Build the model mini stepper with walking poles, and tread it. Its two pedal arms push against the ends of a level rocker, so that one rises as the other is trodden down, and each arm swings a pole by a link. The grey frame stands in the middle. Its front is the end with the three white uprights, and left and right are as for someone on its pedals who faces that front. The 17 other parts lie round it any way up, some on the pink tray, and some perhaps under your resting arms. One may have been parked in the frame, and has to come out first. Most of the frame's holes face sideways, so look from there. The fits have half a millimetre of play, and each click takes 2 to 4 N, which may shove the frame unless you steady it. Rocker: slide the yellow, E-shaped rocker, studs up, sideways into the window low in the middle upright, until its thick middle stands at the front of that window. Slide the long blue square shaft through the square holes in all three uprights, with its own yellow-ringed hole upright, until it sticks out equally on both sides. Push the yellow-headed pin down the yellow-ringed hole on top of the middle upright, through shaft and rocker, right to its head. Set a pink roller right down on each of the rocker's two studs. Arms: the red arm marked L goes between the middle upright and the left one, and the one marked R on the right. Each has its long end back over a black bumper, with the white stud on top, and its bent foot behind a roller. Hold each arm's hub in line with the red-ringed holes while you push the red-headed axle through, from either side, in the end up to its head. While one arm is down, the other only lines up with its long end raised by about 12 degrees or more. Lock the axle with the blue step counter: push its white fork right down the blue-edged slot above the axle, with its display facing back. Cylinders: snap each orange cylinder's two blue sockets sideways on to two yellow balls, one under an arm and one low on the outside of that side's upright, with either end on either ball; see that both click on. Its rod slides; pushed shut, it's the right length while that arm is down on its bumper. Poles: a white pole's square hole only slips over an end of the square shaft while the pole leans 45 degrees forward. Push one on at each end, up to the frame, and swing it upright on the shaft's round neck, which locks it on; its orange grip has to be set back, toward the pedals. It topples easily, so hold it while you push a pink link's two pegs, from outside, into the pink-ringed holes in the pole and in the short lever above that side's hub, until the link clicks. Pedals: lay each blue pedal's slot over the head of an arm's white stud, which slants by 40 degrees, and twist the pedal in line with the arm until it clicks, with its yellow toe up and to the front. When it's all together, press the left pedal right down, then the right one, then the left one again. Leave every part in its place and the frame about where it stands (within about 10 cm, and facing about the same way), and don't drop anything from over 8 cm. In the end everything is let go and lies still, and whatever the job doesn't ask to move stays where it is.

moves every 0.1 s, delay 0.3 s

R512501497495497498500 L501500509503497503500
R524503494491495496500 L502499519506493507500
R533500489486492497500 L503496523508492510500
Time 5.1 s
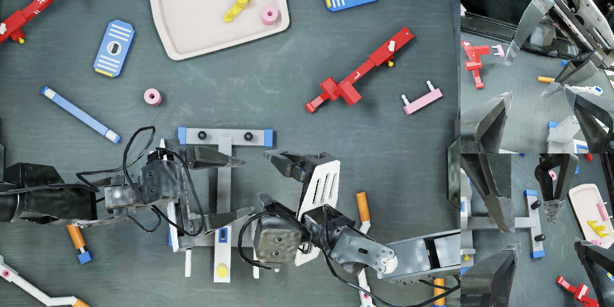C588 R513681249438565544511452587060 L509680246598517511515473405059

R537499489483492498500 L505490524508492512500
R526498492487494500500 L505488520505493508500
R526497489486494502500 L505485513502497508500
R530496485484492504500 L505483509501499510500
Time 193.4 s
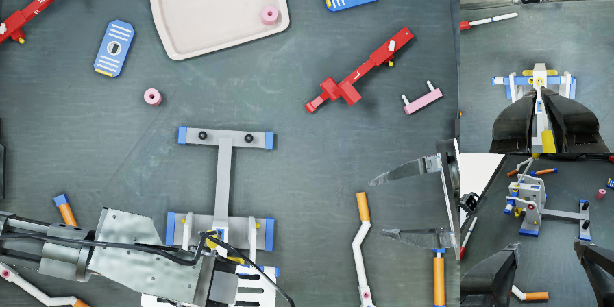C588 R551671238409538485483501599058 L499672211505596471400506502003

L500501499502500500500
L500500499502500500500
L500499499502499500500
L500499499502499500500
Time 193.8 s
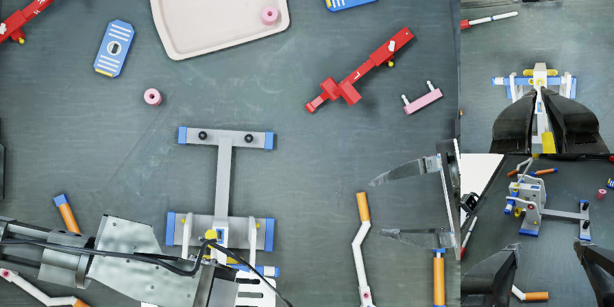C588 R551671238409538485483501599058 L499672210505596474400506502003

L501499499502500499500
L500500499503500500500
hold
L500499499502500500500
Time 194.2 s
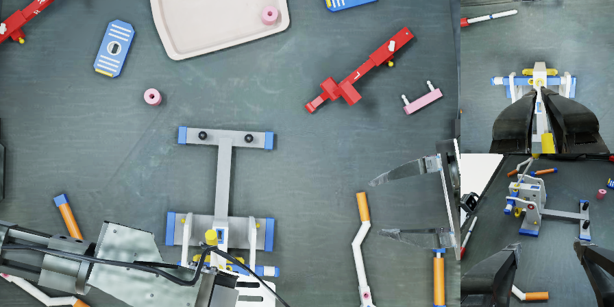C588 R551671238409538485483501599058 L499672210505597476400506502003

L500499499502500500500
L501499499
L500501499502500500500
L500501499503500500500
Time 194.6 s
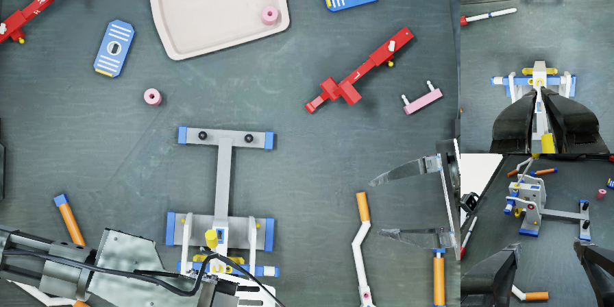C588 R551671238409538485483501599058 L499672209505597478400506502003

L500500498
L500500498502500499500
L500500499502499499500
L500500499502500500500
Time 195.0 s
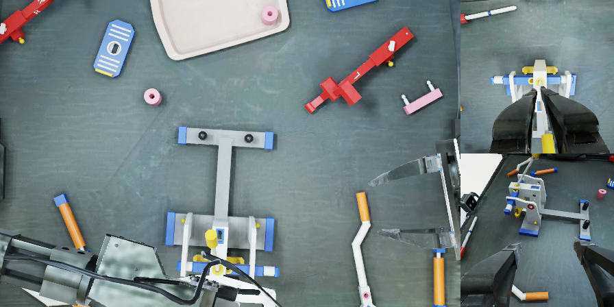C588 R551671238409538485483501599058 L499673209505598481400506502003

L500501498503500500500
hold
L500500499
L500500499502500500500
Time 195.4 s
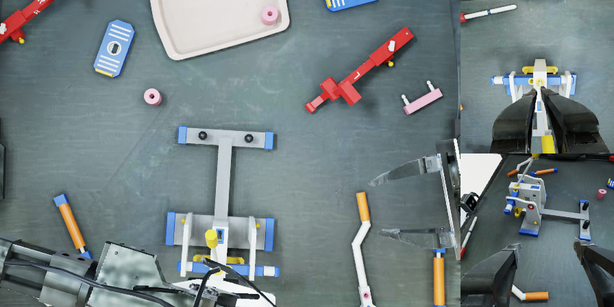C588 R551671238409538485483501599058 L499673208505598483400506502003

hold
L500500499503499500500
L500500498
L500500498503500500500
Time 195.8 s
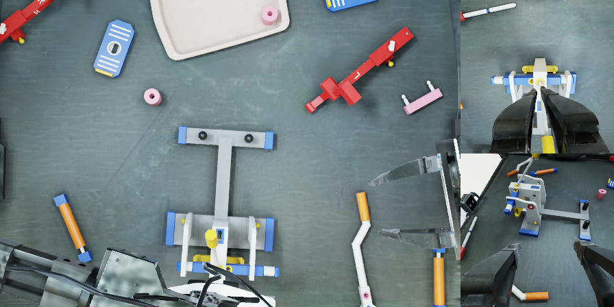C588 R551671238409538485483501599058 L499673208505599485400506502003

L500500499
L500501499503500500500
hold
L500500499
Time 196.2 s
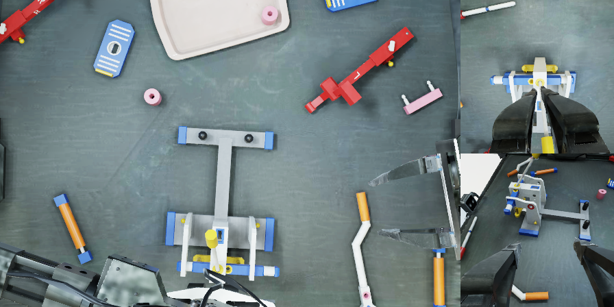C588 R551671238409538485483501599058 L499673208506599487400506502003

L500500499502500500500
L500502499503499500500
L500501498
L500500498503500500500
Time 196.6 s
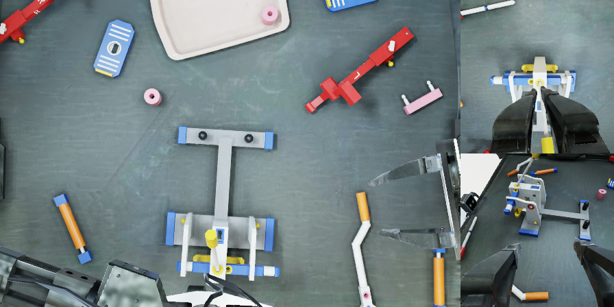C588 R551671238409538485483501599058 L499674207505599490400506502003

hold
L500501499502500500500
L500500498502500500500
hold
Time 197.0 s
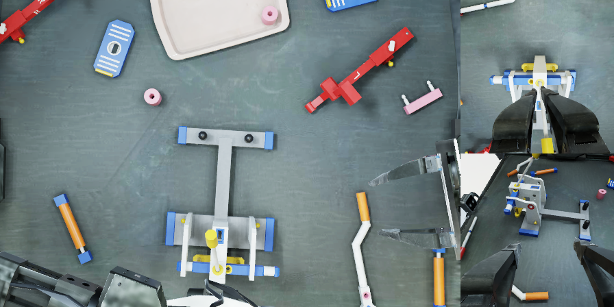C588 R551671238409538485483501599058 L499674207505600493400506502003

L500500499502500500500
L500500499503500499500
L500500499503500499500
hold
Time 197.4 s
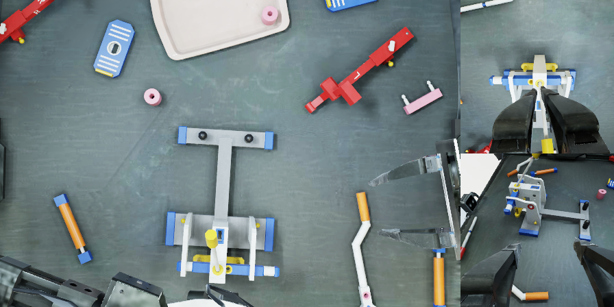C588 R551671238409538485483501599058 L499674206505600495400505502003

L500499499502500500500
L500499499502499500500
L500500499503499500500
L500500499
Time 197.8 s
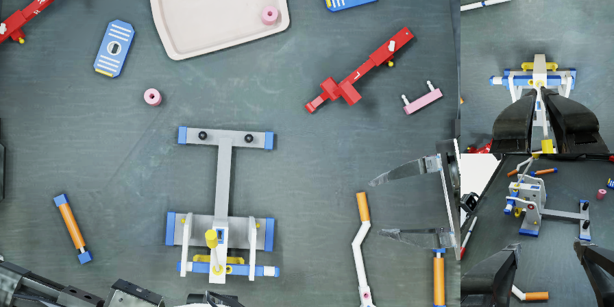C588 R551671238409538485483501599058 L499675206506600497400506502003

L501500500503500500500
L501500500
L500500499502500500500
L500499499502500499500
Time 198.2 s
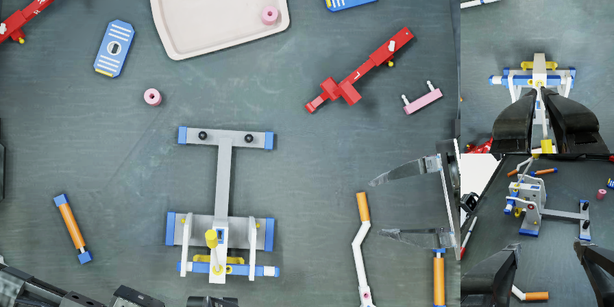C588 R551671238409538485483501599058 L499675205505600500400505502003

L500499499503500499500
hold
L500500499503500500500
hold
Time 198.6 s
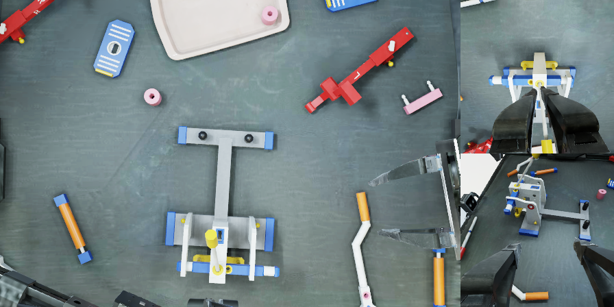C588 R551671238409538485483501599058 L499675205505600502400505502003

hold
hold
hold
hold
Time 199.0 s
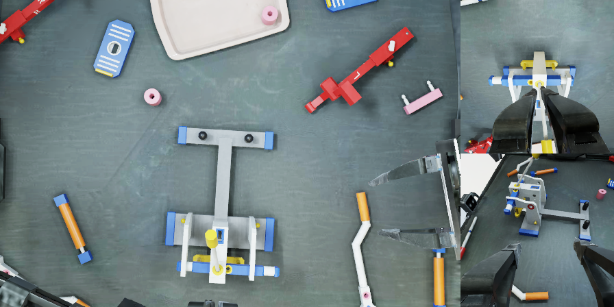C588 R551671238409538485483501599058 L499675204505600504400505502003

hold
hold
L500500499501500500500
hold
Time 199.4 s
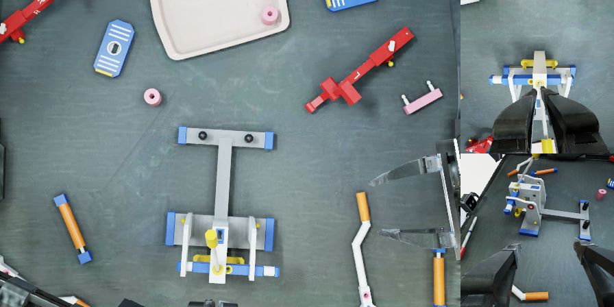C588 R551671238409538485483501599058 L499675204505600505400505502003

L500501498502500500500
L500502499
L500501499502499500500
L500501499502499500500
L501500499503500500500
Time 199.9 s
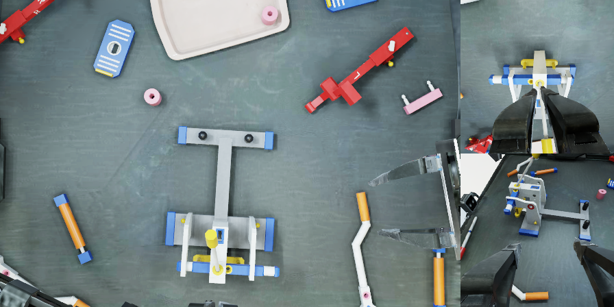C588 R551671238409538485483501599058 L499675204505600507400505502003

L500500499
L500501498502500500500
L500499499502500499500
L500501499
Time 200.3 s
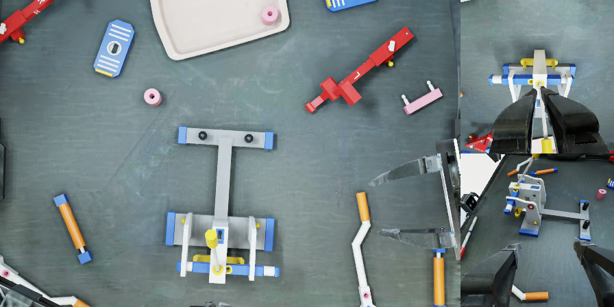C588 R551671238409538485483501599058 L499676204505599509400505502003

L500500499502500499500
L500501499503500500500
hold
L500501499502500500500
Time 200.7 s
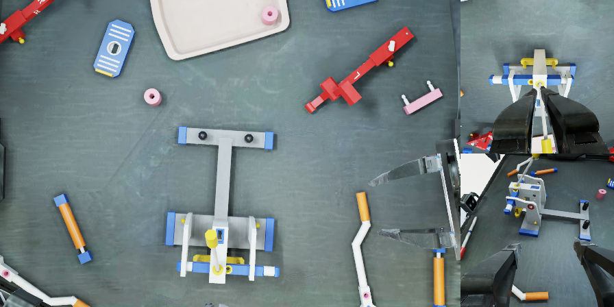C588 R551671238409538485483501599058 L499676203506599511400506502003

L501499499502499500500
L500501499
L500500499502500500500
L500500499503500499500
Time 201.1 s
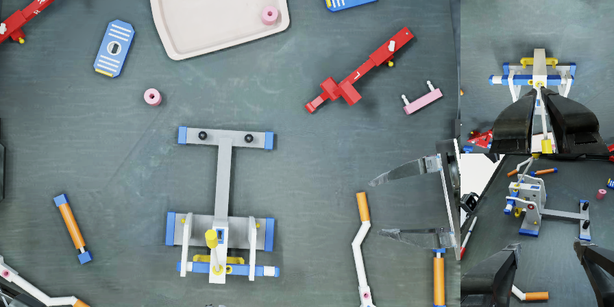C588 R551671238409538485483501599058 L499676203506599514400505502003

hold
L500500499502500500500
L500500499502500500500
L500500499
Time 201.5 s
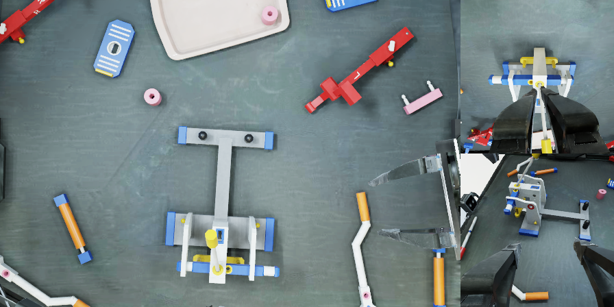C588 R551671238409538485483501599058 L499676202506599516400505502003

L500500498502499500500
L500499499503499500500
L500500500503500500500
L501499499
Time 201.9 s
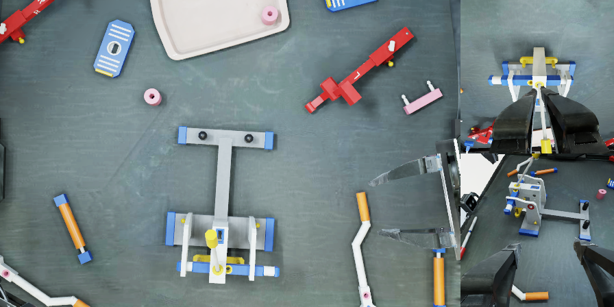C588 R551671238409538485483501599058 L499677202505598518400505502003

L501500500502500499500
L501500500503500499500
hold
L500499499502500500500
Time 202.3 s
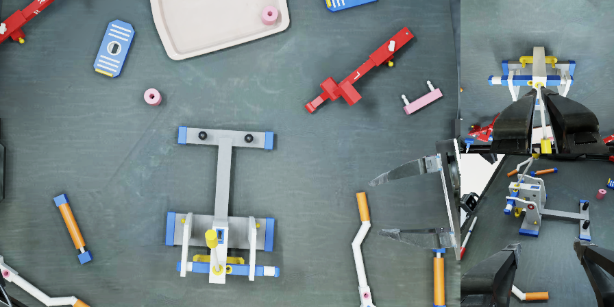C588 R551671238409538485483501599058 L499677201505598521400505502003

L500499499502499500500
L501500500
L500499499502500499500
L500501499
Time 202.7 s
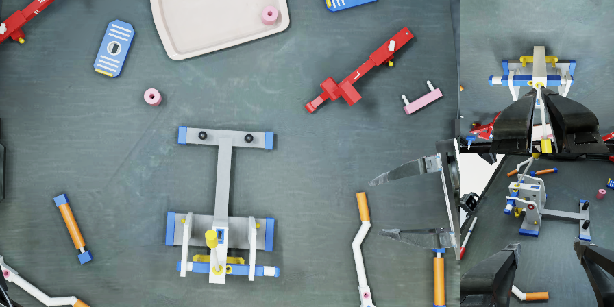C588 R551671238409538485483501599058 L499677201505597523400505502003

L500504499502500500500
L500509500
L501513501
L500515501
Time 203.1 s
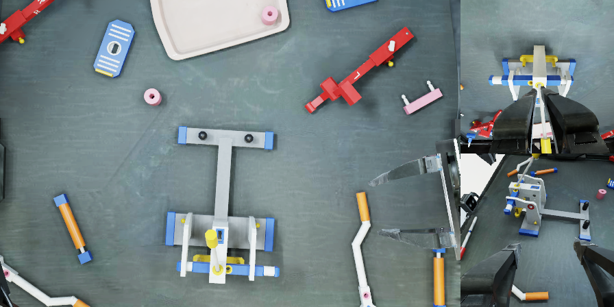C588 R551671238409538485483501599058 L499678200506597525400505502003

L500517502
L499518502
L498518501
L498519502
